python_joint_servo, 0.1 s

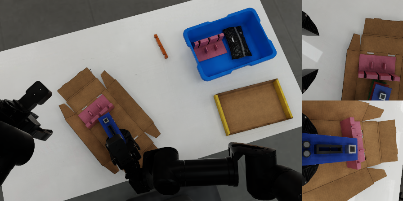R joints -22 -8 78 -88 -58 16 -62, 346 129 38, 69 20 -69, 27 -96 0, 45. L joints -50 62 -60 -111 1 73 -67, 430 341 166, 4 -7 -100, -87 -50 0, 62. Camera 209 37 1024, 23 -7 -97, -29 -96 0
right.servo_j([-0.391, -0.146, 1.367, -1.531, -1.018, 0.273, -1.077])
right.gripper.move(0.045)
left.servo_j([-0.869, 1.078, -1.043, -1.932, 0.009, 1.268, -1.163])
left.gripper.move(0.062)

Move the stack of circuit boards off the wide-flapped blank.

right.servo_j([-0.393, -0.149, 1.366, -1.539, -1.018, 0.274, -1.079])
right.gripper.move(0.032)
